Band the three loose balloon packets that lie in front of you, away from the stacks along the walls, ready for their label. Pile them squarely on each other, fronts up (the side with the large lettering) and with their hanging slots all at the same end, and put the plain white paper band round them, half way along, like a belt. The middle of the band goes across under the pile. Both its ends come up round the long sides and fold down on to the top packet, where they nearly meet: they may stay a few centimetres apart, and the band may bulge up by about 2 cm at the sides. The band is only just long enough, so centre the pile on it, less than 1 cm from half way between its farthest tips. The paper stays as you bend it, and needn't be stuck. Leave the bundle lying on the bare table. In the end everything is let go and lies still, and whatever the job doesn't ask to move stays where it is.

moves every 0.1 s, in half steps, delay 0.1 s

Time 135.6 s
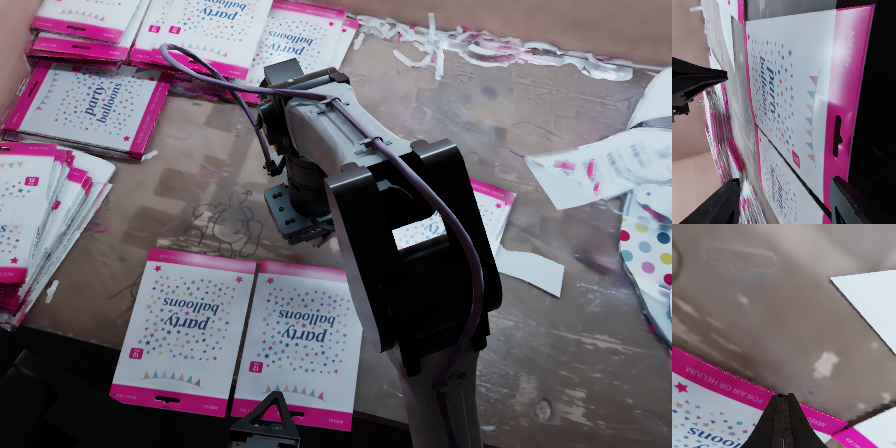C561 R499704353500600494591502541000 L488700300510546588491589454046

R499496496
R500496498
R500496498
R500496498
R500496498
R500496498
R501498496
hold
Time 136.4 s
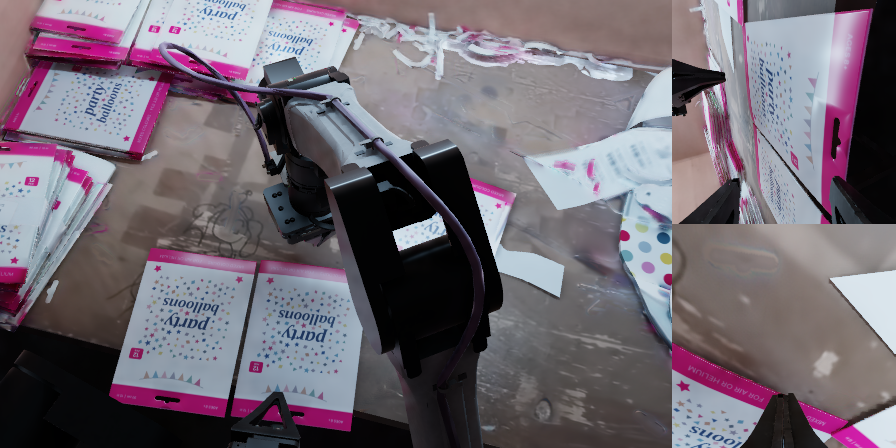C561 R499703353500600495591502541000 L489700300510546588491588454046

R501502496
hold
hold
R495518493 L498508498500498502500
R488536486 L497518496
R488542484 L497524496500496502500
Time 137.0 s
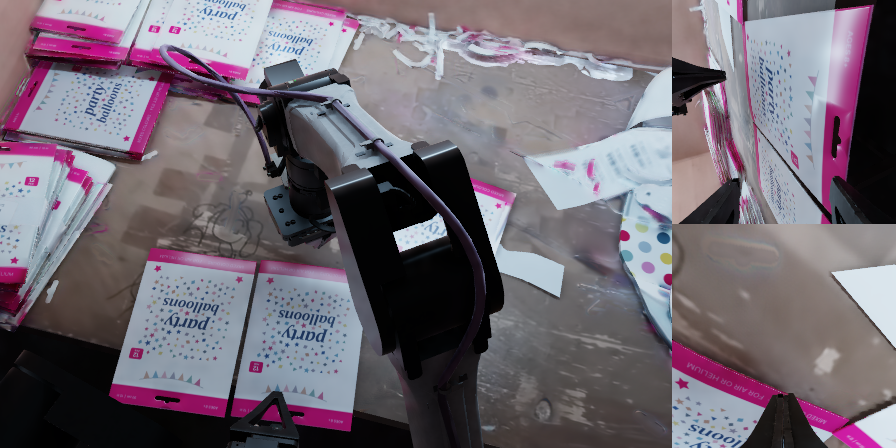C561 R499705351501600493591502541000 L488701300510546588491589454046

R489538491 L495528497500494502500
R492530501 L499532508
R495524505 L503534522
R495520505 L504532532
R495516505 L502532540
